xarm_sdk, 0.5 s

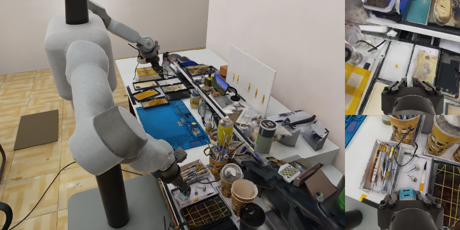R 277 -323 21, 37 14 -92, 36 -93 0, 37. L 459 579 81, 41 12 -91, 28 -96 0, 15. Camera 21 -927 852, 26 78 -57, 95 -32 -1
right.set_servo_cartesian([277.5, -323.1, 20.6, -179.9, -23.3, 21.1])
right.set_gripper_position(356)
left.set_servo_cartesian([458.6, 579.4, 81.0, 180.0, -25.0, 16.3])
left.set_gripper_position(145)

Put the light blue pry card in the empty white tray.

right.set_servo_cartesian([276.3, -323.5, 16.8, -179.7, -23.0, 21.0])
right.set_gripper_position(457)
left.set_servo_cartesian([458.5, 579.6, 81.0, 180.0, -25.0, 16.3])
left.set_gripper_position(155)
